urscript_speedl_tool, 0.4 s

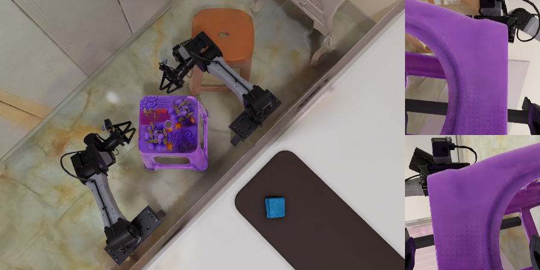R -177 1326 453, -68 25 -70, 20 97 15, 97. L -338 1335 269, 73 11 68, 4 -99 12, 98. Camera 1747, 0 99 17, 100 0 0

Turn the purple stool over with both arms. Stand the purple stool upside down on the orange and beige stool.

speedl(in_tool([0.002, -0.003, -0.001, 0.00, 0.00, 0.00]), a=5) # right
rq_move(0) # right
speedl(in_tool([0.001, 0.002, -0.003, 0.00, 0.01, 0.00]), a=5) # left
rq_move(0) # left
